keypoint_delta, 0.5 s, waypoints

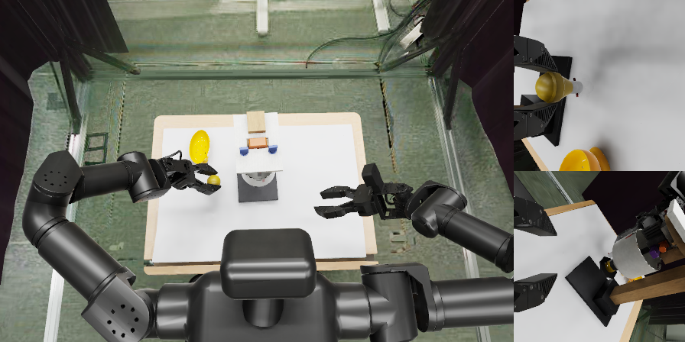R 202 1149 307, -79 60 10, 40 39 83, 58. L -133 1244 409, 61 78 12, -26 5 96, 46. Camera 1334, 1 94 34, 100 -1 0

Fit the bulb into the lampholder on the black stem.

R463467424469402570487454548 L527489475549471455555423505
